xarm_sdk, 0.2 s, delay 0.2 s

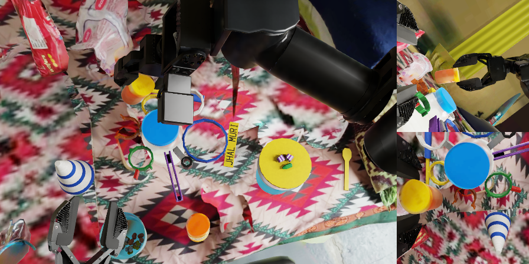R 515 38 228, 20 39 -90, 14 90 42, 51. L 312 168 196, 92 -36 12, -22 -77 -60, 61. Camera 158 6 865, 34 -8 -94, -23 -97 0
right.set_servo_cartesian([515.2, 38.2, 228.0, 155.2, 7.2, 167.6])
right.set_gripper_position(528)
left.set_servo_cartesian([312.2, 167.9, 195.9, -78.4, -52.0, -120.7])
left.set_gripper_position(629)

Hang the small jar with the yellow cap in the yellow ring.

right.set_servo_cartesian([515.0, 27.6, 225.1, 156.3, 6.9, 168.8])
right.set_gripper_position(93)
left.set_servo_cartesian([307.8, 169.4, 195.3, -78.7, -52.0, -120.8])
left.set_gripper_position(640)
